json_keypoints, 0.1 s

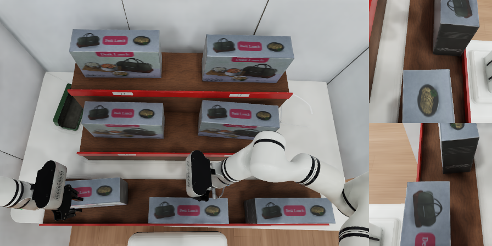R 244 -37 187, -11 38 -92, 99 4 -10, 23. L 200 291 192, -6 -33 -94, -100 -3 8, 24. Camera 161 13 955, 35 -3 -94, 0 -100 3
{"right": {"points": [257.2, -82.2, 297.8, 222.9, -37.8, 189.6, 265.6, -35.9, 185.3]}, "left": {"points": [207.5, 330.8, 304.9, 178.4, 290.1, 193.6, 221.9, 291.3, 190.4]}}

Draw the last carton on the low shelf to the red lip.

{"right": {"points": [258.9, -46.0, 296.5, 224.9, -1.0, 188.3, 268.2, 1.2, 184.4]}, "left": {"points": [209.4, 357.4, 304.3, 182.0, 318.0, 192.2, 225.3, 320.0, 189.3]}}
